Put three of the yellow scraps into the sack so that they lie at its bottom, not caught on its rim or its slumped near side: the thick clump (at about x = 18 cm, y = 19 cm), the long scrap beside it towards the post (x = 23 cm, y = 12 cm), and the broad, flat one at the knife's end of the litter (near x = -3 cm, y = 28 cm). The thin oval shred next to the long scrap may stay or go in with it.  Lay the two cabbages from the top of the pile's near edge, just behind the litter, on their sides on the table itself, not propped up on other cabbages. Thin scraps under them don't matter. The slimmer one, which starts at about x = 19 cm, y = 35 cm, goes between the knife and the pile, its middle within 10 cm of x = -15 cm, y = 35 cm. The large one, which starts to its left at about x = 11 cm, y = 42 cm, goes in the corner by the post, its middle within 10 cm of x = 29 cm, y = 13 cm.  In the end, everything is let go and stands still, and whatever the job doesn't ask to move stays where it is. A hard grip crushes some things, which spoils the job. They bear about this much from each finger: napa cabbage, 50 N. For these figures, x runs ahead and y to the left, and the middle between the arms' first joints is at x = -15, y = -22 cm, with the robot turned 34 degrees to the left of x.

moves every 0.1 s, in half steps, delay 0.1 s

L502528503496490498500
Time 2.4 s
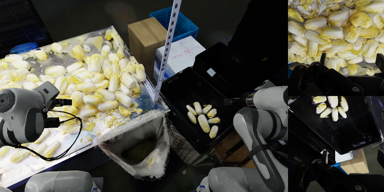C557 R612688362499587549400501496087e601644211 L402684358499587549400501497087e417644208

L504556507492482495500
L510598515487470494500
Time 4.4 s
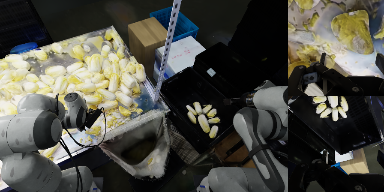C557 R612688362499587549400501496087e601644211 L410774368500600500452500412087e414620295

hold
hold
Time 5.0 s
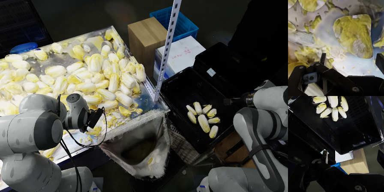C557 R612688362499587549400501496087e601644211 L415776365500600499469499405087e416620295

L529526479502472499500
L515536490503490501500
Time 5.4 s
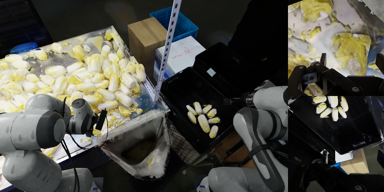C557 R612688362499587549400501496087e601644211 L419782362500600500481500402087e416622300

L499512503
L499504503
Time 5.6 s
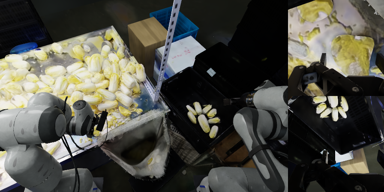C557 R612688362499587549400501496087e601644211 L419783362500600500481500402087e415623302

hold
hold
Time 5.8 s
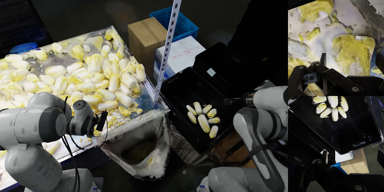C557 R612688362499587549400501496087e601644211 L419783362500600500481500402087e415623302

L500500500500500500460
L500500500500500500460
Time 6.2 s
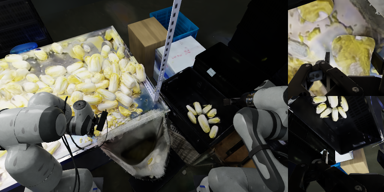C557 R612688362499587549400500496087e601644211 L419783362500600500481500402065e415623302

L500500500500500500460
L500500500500500500460
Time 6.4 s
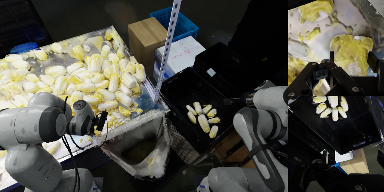C557 R612688362499587549400500496087e601644211 L419783362500600500481500402061e415623302

L500500500500500500460
L504472500500502500460
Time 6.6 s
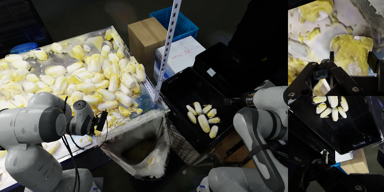C557 R612688362499587549400500496087e601644211 L419783362500600500481500402061e415623302

L508442497499504498490
L535408485498520497490
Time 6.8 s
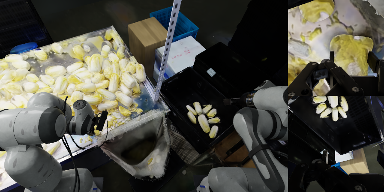C557 R612688362499587549400500496087e601644211 L420779363500600500480500402061e417621296

L560396472499532494490
L594416462501546490490
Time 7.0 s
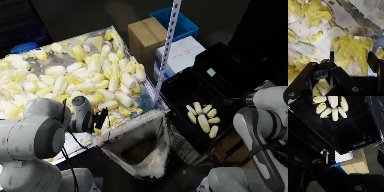C557 R612688362499587549400500496087e601644211 L426768361502600500468500405061e421618283

L606436457501556490490
L612466456503558489490
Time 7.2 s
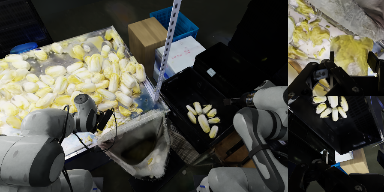C557 R612688362499587549400500496087e601644211 L437761356505600500449502414061e424616272

L611474459503558489490
L608490458504560488490
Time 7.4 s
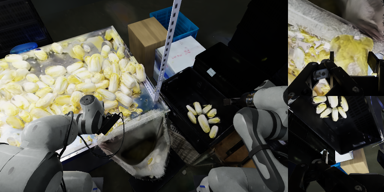C557 R612688362499587549400500496087e601644211 L449758352508600499432505427061e424616267

L605498460504560488490
L602512462504558488490
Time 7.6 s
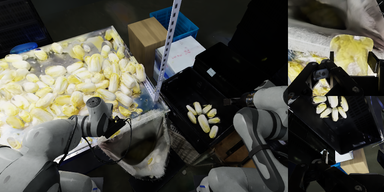C557 R612688362499587549400500496087e601644211 L460757348512599499417509445061e424616265

L601518465505558490490
L599532469507560489490
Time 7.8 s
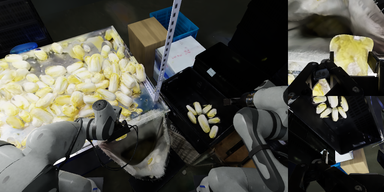C557 R612688362499587549400500496087e601644211 L470759344515599497407513465061e424616268

L594540469507560489490
L577568473507558489490
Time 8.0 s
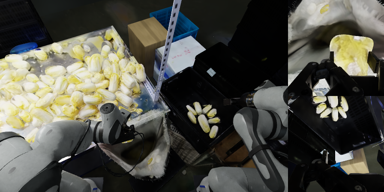C557 R612688362499587549400500496087e601644211 L480763340518598496402518487061e427617274

L569586478508558490490
L544614487510550496490
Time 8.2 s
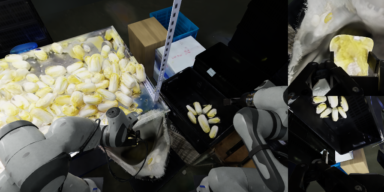C557 R612688362499587549400500496087e601644211 L487772338520598495403521509061e433619284

L525628494508542502490
L501636502509532506490
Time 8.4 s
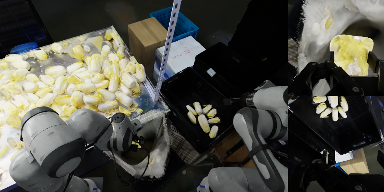C557 R612688362499587549400500496087e601644211 L490785336518598494405519525061e441626298

L493634504508524509490
L487632506511518514490
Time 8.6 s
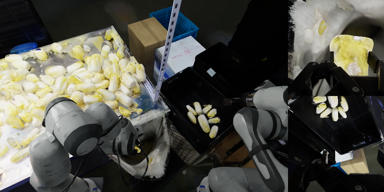C557 R612688362499587549400500496087e601644211 L488799337515599496407515534061e448635311

L489632505513516518490
L491634508513514520490
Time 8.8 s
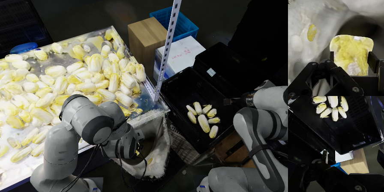C557 R612688362499587549400500496087e601644211 L487812337508600499409508541061e457647319

L490634511510510520490
L492634517507508519490
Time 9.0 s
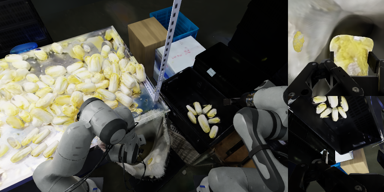C557 R612688362499587549400500496087e601644211 L485826337501600502410500545061e468660321

L493634516504506518490
L495630518499504517490
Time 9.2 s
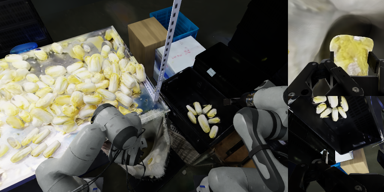C557 R612688362499587549400500496087e601644211 L484840338494600504412493547061e477673319

L500622519495504515490
L501610521493502511490
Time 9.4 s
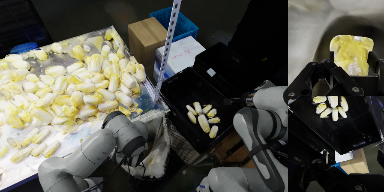C557 R612688362499587549400500496087e601644211 L483853340489599503413489549061e483685316

L500604519491502508490
L501600516490502506490
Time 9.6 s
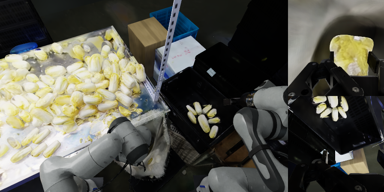C557 R612688362499587549400500496087e601644211 L483863341485599500414487550061e485695314

L502598518489500505490
L502576515490500504490
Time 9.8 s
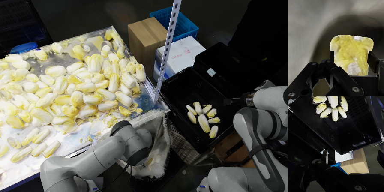C557 R612688362499587549400500496087e601644211 L483873343483599497415487551061e485704314

L505554511492500503490
L505522504
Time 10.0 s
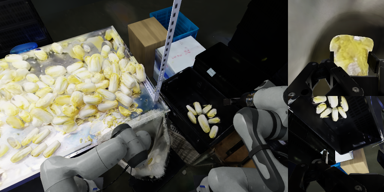C557 R612688362499587549400500496087e601644211 L483879344482598494415488551061e484710314

L503506501
hold
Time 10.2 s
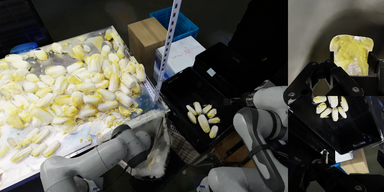C557 R612688362499587549400500496087e601644211 L483880345482598493415488551061e484712314

L500500496
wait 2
R500500500500500500470 L501498497500498500517
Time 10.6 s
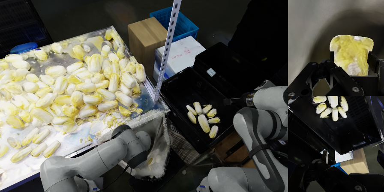C557 R612688362499587549400500496087e601644211 L483880345482598493415488551061e484712314

R500500500500500500470 L501496497500498500517
R500500500500500500474 L494470490502490503517
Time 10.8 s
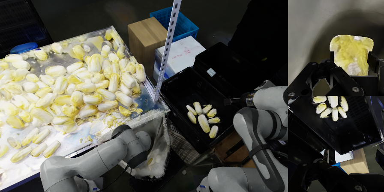C557 R612688362499587549400500496073e601644211 L483880344482598493415488551066e485711314

R500500500500500500485 L486446481503480505511
R500500500500500500495 L481416474504474507500
